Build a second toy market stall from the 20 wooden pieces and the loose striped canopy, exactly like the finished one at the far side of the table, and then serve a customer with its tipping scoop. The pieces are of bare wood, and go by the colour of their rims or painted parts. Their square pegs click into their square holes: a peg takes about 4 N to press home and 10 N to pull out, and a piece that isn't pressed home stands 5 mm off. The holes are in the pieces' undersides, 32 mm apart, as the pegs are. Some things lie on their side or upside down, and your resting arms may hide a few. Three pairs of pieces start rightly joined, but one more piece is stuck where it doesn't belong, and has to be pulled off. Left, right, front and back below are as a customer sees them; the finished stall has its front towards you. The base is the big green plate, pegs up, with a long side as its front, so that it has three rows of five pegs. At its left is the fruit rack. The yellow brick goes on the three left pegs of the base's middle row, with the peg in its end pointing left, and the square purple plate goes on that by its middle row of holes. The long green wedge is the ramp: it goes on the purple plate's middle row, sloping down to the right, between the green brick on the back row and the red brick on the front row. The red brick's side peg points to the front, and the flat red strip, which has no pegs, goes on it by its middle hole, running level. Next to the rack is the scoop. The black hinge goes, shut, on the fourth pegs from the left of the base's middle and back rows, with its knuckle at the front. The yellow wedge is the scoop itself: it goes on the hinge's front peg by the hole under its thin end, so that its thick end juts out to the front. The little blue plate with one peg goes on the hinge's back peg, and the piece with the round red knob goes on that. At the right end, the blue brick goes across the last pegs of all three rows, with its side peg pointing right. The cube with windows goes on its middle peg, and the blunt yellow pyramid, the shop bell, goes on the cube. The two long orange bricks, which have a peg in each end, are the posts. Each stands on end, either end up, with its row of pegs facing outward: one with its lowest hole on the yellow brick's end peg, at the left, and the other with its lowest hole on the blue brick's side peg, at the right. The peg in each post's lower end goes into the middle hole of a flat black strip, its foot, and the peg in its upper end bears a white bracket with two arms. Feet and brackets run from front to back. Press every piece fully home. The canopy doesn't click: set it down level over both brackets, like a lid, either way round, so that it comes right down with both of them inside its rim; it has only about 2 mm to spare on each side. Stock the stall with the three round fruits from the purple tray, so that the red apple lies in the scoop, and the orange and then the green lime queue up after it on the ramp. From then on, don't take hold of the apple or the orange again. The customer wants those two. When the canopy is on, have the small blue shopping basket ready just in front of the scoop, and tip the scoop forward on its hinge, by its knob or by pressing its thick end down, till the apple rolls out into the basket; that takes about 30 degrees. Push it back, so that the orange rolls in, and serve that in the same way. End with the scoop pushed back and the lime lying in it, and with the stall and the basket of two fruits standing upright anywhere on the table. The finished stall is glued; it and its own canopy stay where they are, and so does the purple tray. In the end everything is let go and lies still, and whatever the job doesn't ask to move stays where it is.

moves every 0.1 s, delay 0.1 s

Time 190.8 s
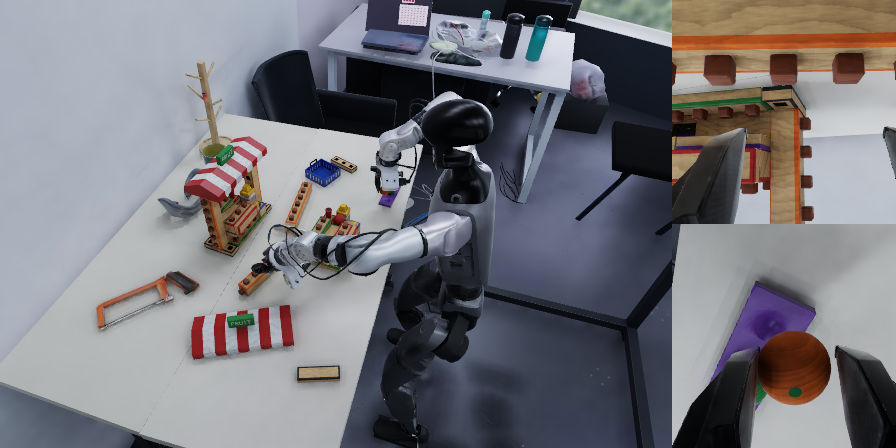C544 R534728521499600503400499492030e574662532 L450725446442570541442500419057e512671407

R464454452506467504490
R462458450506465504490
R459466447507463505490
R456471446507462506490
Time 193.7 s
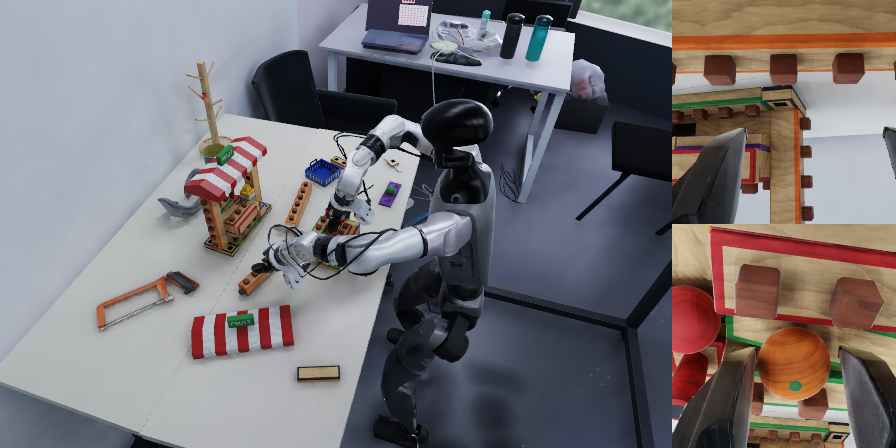C544 R495719472475597508472501404037e534663504 L450725446442570541442500419057e512671407

hold
hold
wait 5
R503490500
R505479499
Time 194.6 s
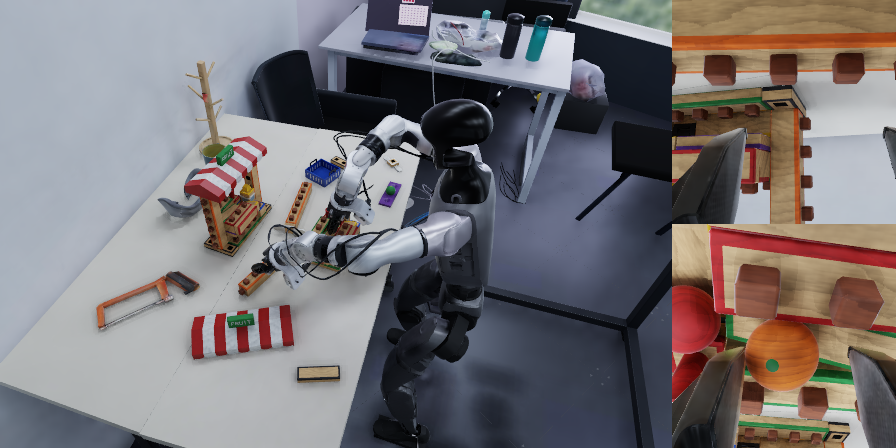C544 R495718471475597508472500404041e535663504 L450725446442570541442500419057e512671407

R517474515496509496500
R527476531493519492500
R538480550489530488508
R545485554486535486508
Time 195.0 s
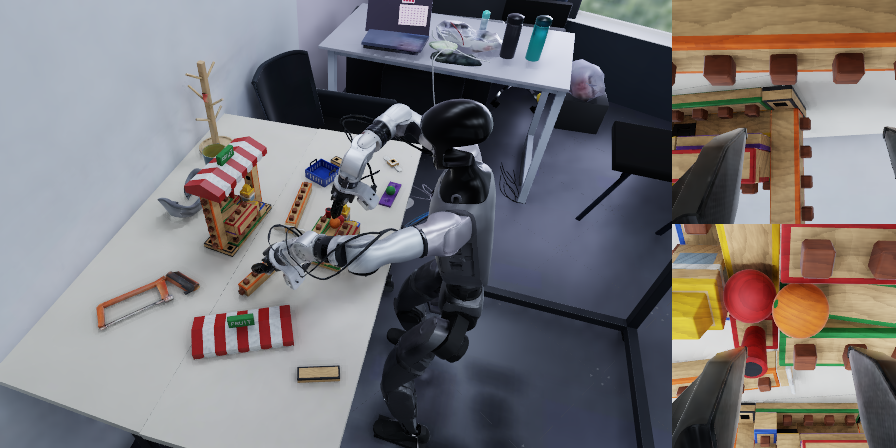C544 R500709480480598507457497410043e540658512 L450725446442570541442500419057e512671407

R549495559484539486505
R550503557484539486500
R549513556485539487500
R547519555486539489500
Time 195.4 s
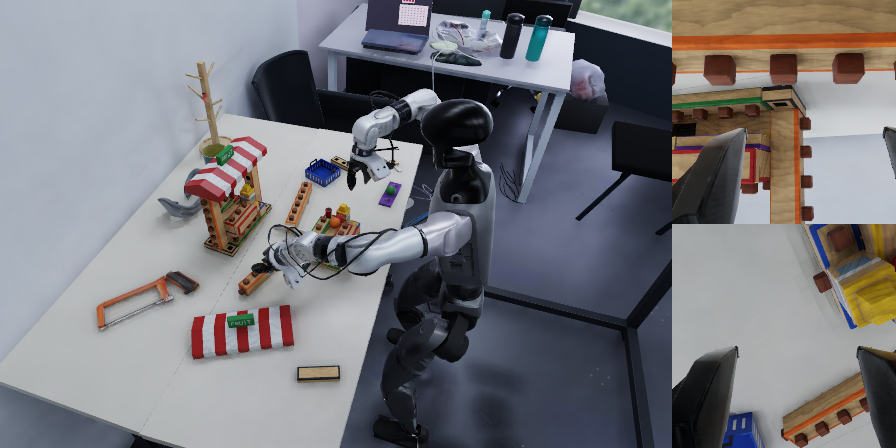C544 R516707503494600495419492442049e559657527 L450725446442570541442500419057e512671407

R546530554487540490500
R545535553487541492500
R542542550488541494500
R540545548490540496500
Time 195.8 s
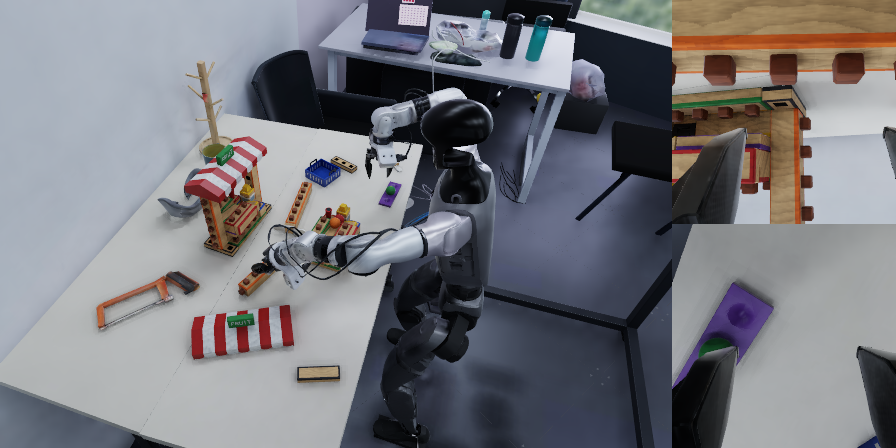C544 R532716523498598482400496491049e577659532 L450725446442570541442500419057e512671407

R531542534493531497500
R523537524495522498500
R513522511497512498500
R508512505498506498500
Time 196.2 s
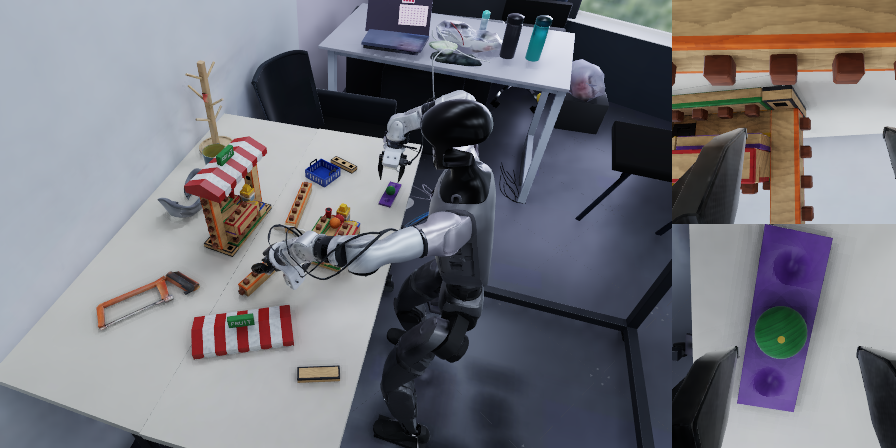C544 R541729534493597476403499525049e582661532 L450725446442570541442500419057e512671407

R505504501
R505504500
R506504499
R506504499
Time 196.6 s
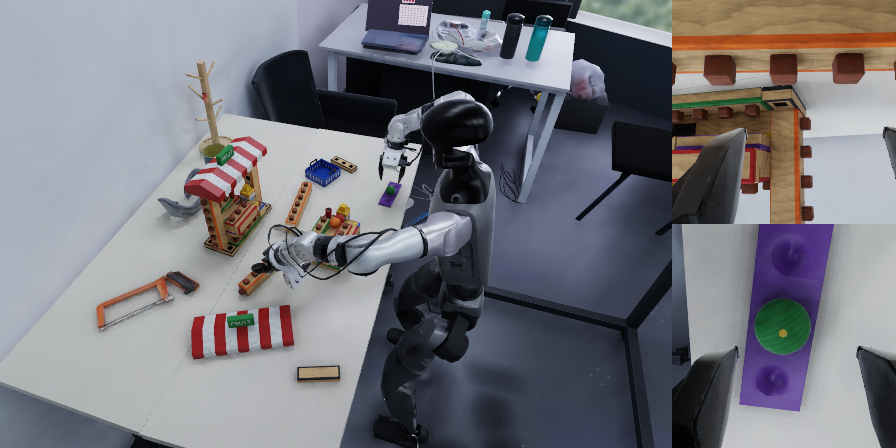C544 R541731535492597476404499527049e582661532 L450725446442570541442500419057e512671407

R505503499
R503501499
hold
hold
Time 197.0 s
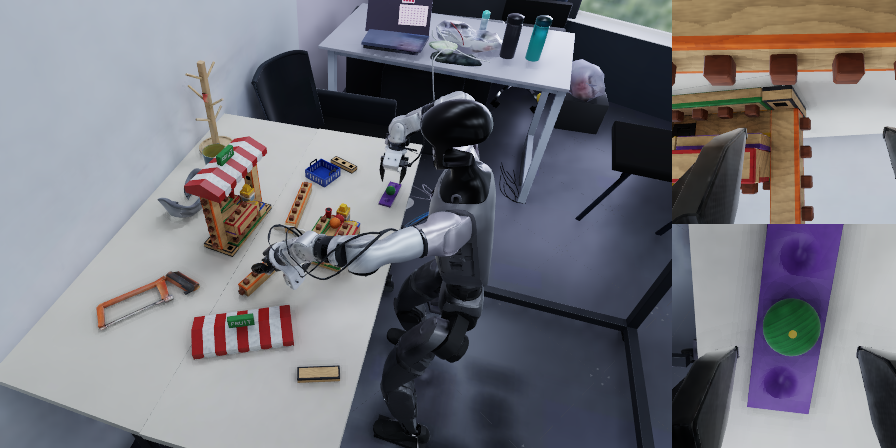C544 R542731535493597475404501528049e582662532 L450725446442570541442500419057e512671407

hold
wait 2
R499509498
R497517496
R497520495
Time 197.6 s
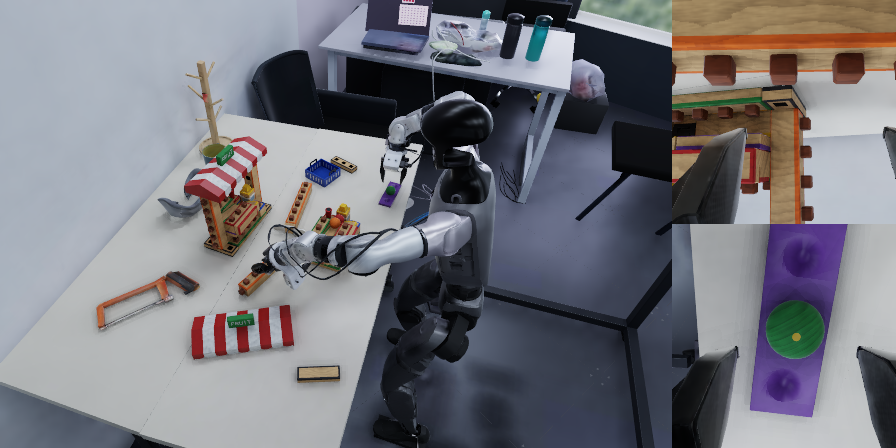C544 R543733534494597475404501528049e582662532 L450725446442570541442500419057e512671407

R497517498
R498512500
R499509501
R499505502
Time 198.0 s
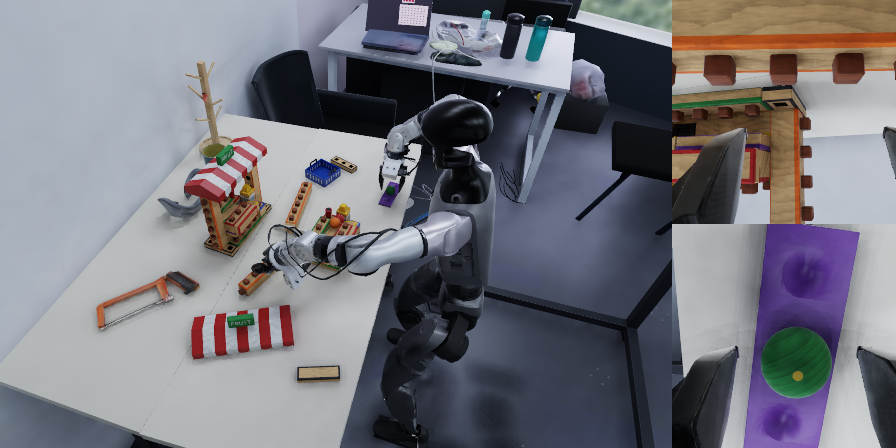C544 R542738533494596474404501529049e579664533 L450725446442570541442500419057e512671407

R499503502
hold
hold
R500501501501499500470
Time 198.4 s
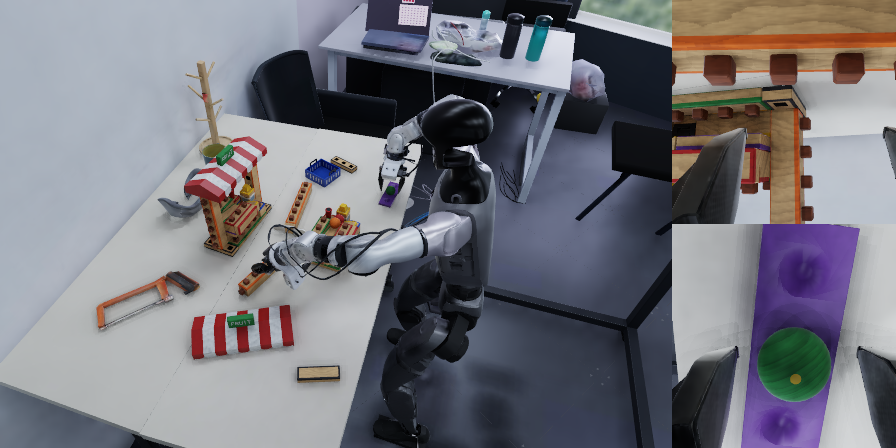C544 R542739533493596474404501529049e579665533 L450725446442570541442500419057e512671407

R500501501501499500470
R500501501501499500482
R500500500501499500490
R500500500501500500490
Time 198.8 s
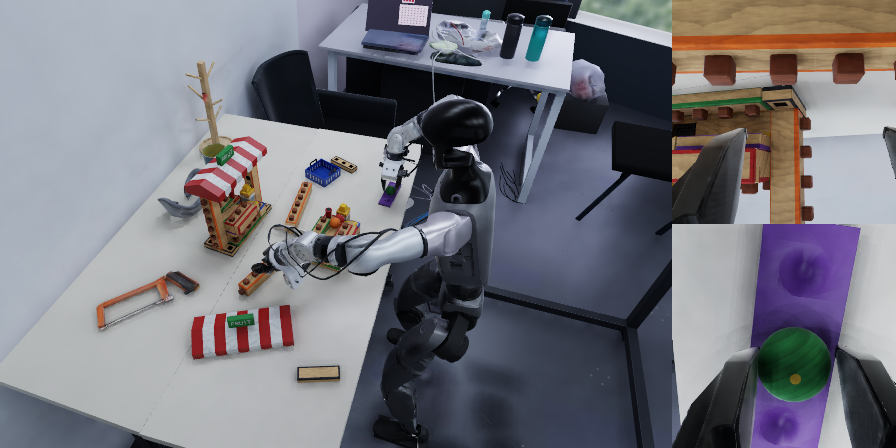C544 R542739533493597475404501528030e579665533 L450725446442570541442500419057e512671407

R500500500500500500490
hold
hold
R501490500
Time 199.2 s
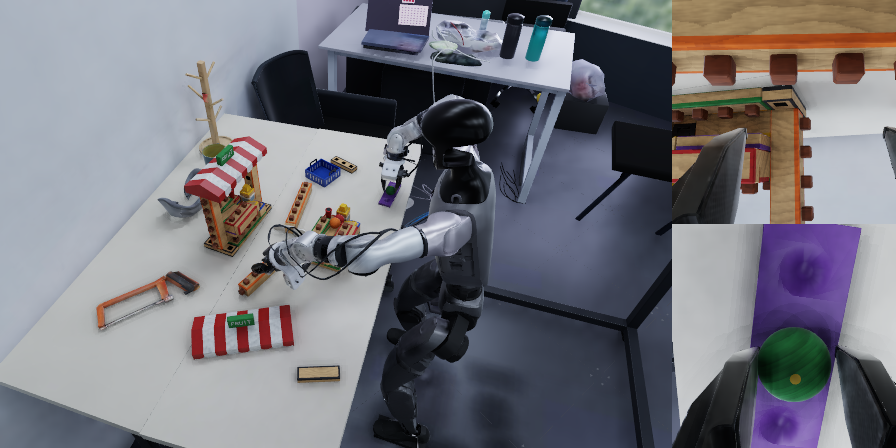C544 R542739533493597475404501528030e579664533 L450725446442570541442500419057e512671407

R501480500
R486471487497494501490
R470469473495488502490
R457464459493483502490
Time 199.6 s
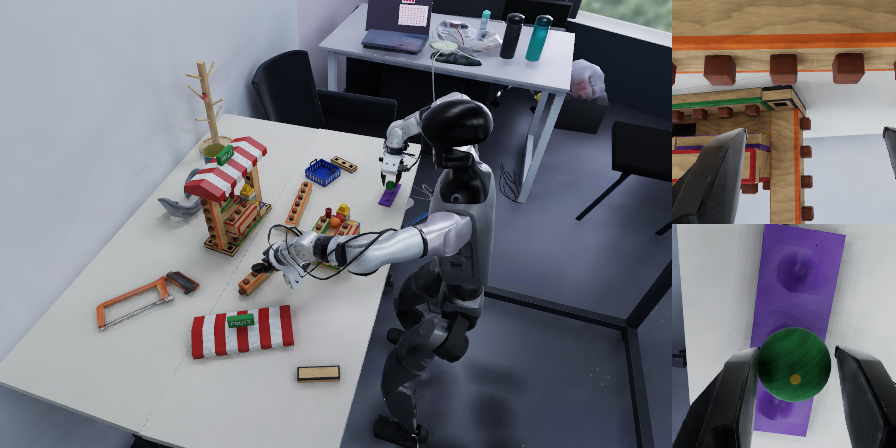C544 R540733532494597475403501525030e579662532 L450725446442570541442500419057e512671407

R454460453493481501490
R453457449495479501490
R454456448497478502490
R455456448500478503490
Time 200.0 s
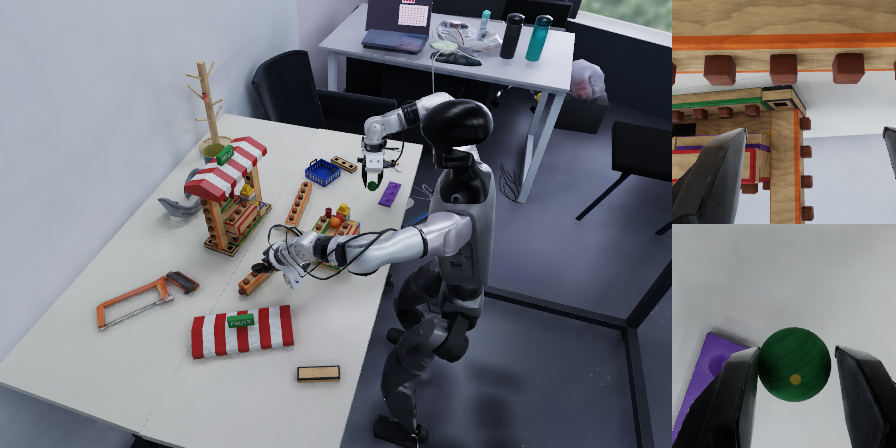C544 R524720515501595468400501500030e567662531 L450725446442570541442500419057e512671407

R457457447502478503490
R458462444505477504490
R459466441507476505490
R461477438511474507490
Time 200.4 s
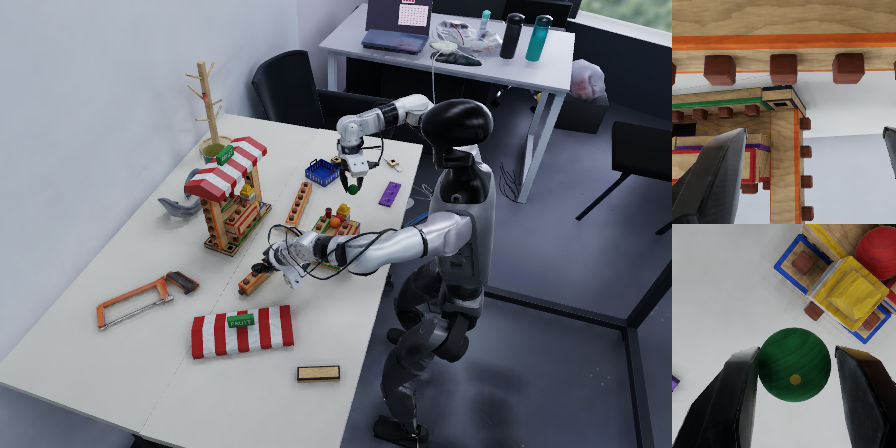C544 R509708495508596473405500470030e549660522 L450725446442570541442500419057e512671407

R462486437514473509490
R468503440515475510490
R471514444515477511490
R480521465511485509490
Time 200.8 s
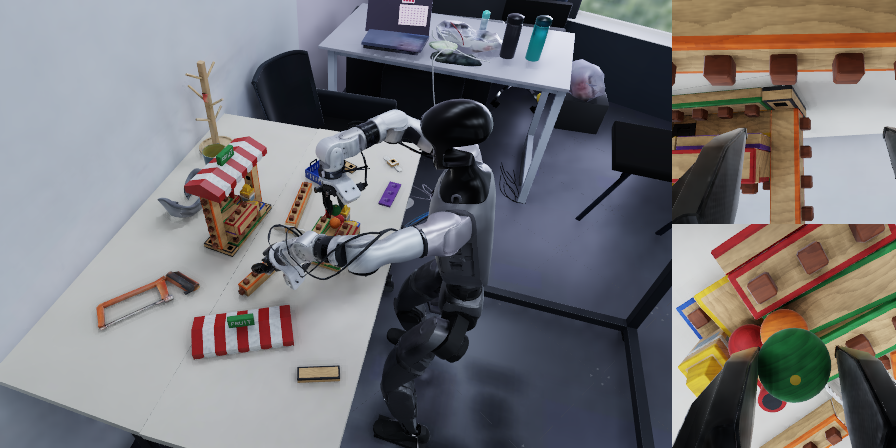C544 R498708472507599491420501439030e534660502 L450725446442570541442500419057e512671407

R486521481508491507490
R491517498504498504490
R495515499502499503490
R496506501e500498498
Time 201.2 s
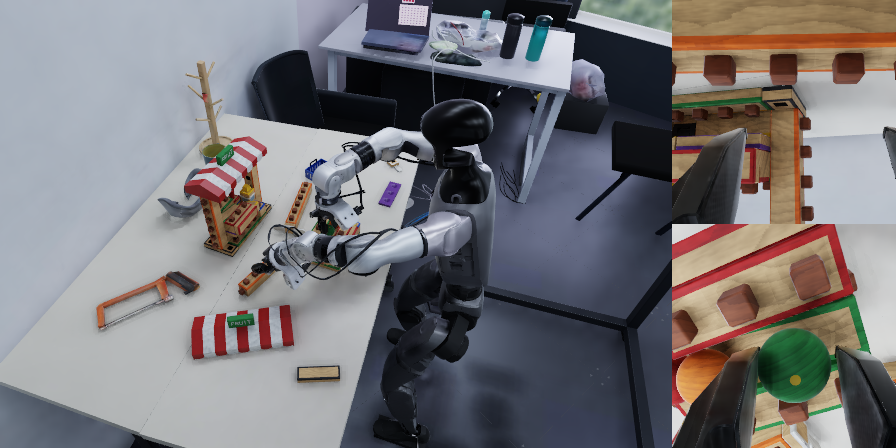C544 R494716464502600500427502431030e531664491 L450725446442570541442500419057e512671407

R498500500e501495497
R499498500
R500498499
R500498499
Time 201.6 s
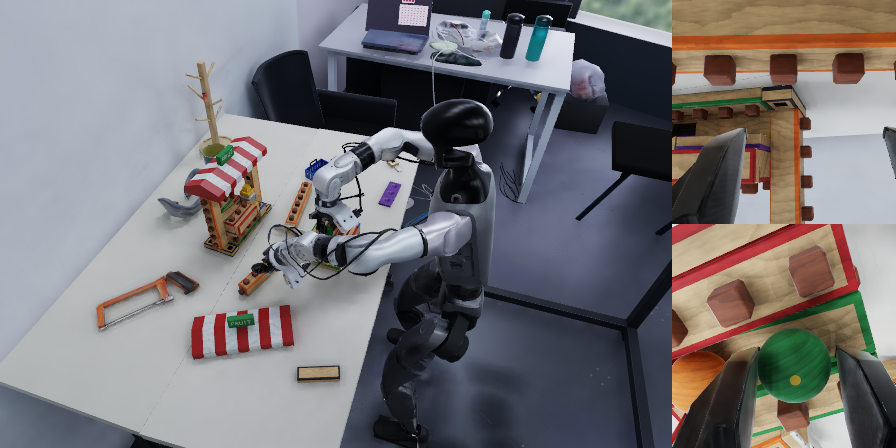C544 R493718465500600501427501432030e531664491 L450725446442570541442500419057e512671407

R500498499
R500498499
R500498499
R500498499
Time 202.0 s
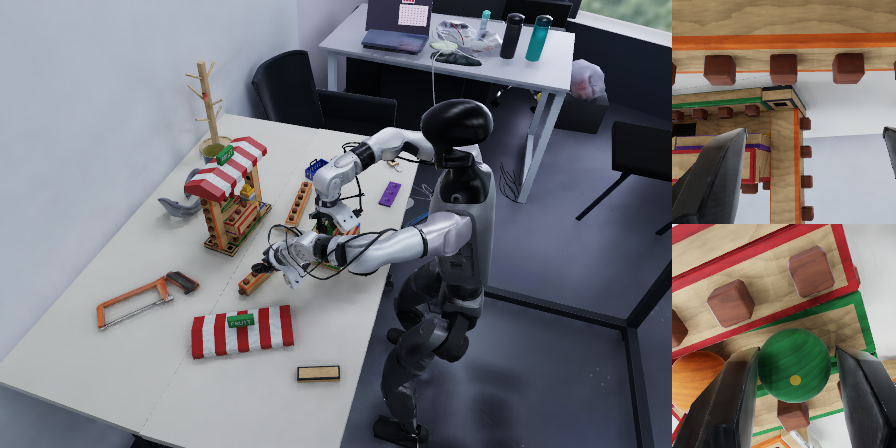C544 R493718465500600501427501431030e531664491 L450725446442570541442500419057e512671407

R499498499
R499498500
R499498500
hold
hold
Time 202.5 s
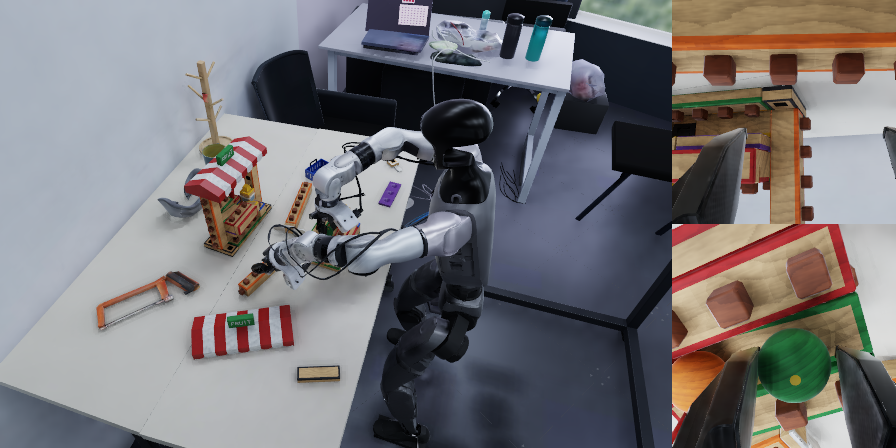C544 R493718465500600501427501431030e531664491 L450725446442570541442500419057e512671407

hold
hold
R499500500500500500514
R500500500500500500512
R500500500500500500508
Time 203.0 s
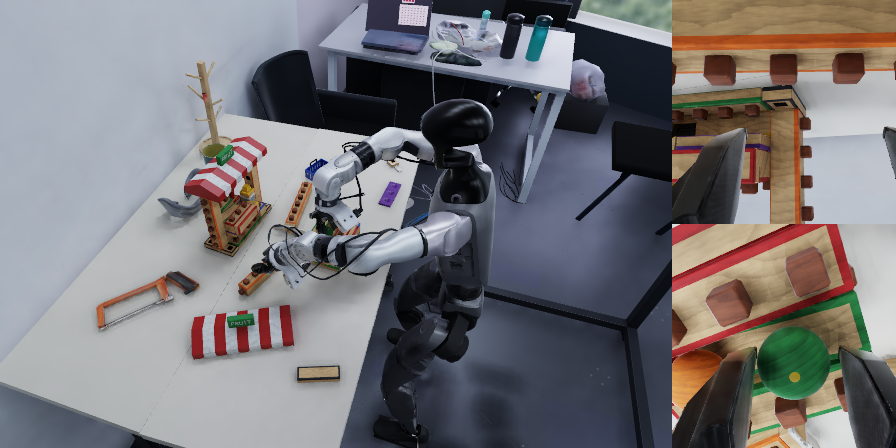C544 R493717465500600501427500431037e531664491 L450725446442570541442500419057e512671407

hold
hold
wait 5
R500490500
R500481500
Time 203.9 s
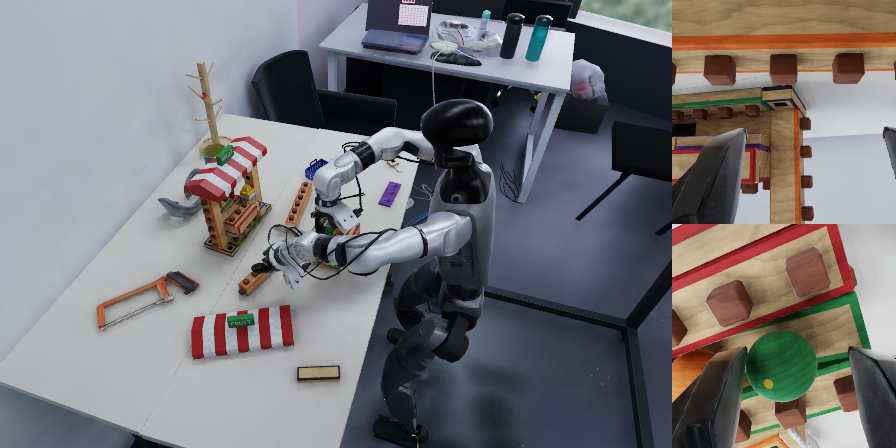C544 R493717465500600501427500431041e531663491 L450725446442570541442500419057e512671407

R496472505499507505500
R492469510497514510500
R488465519495525517508
R487464522494530521508
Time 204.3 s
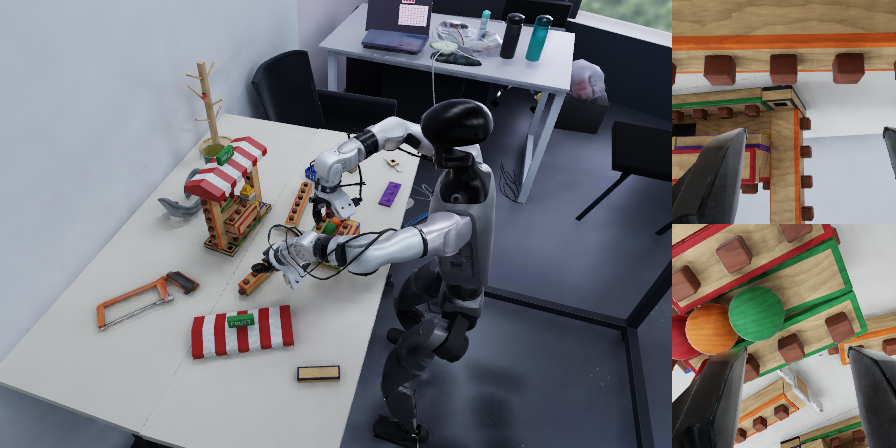C544 R490707468491600500421492440043e533657495 L450725446442570541442500419057e512671407

R488465529492533524505
R488468531492533525500
R490471535490532526500
R491473537490531527500
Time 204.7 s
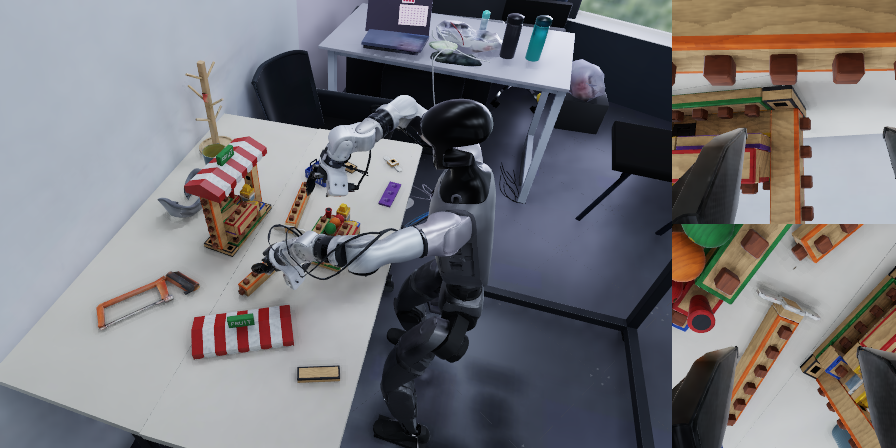C544 R486694478462592500410463475049e540649505 L450725446442570541442500419057e512671407

R493476543488531528500
R495480545487530528500
R498485549486529528500
R499486550485528529500
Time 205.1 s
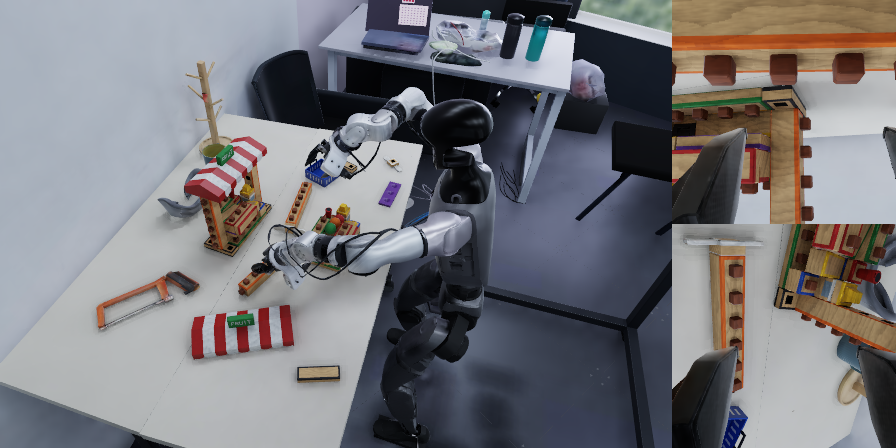C544 R483687494435576507426435516049e546651516 L450725446442570541442500419057e512671407

R502489552484527530500
R504489553483526531500
R507491554482525531500
R508492555481524531500e537539521
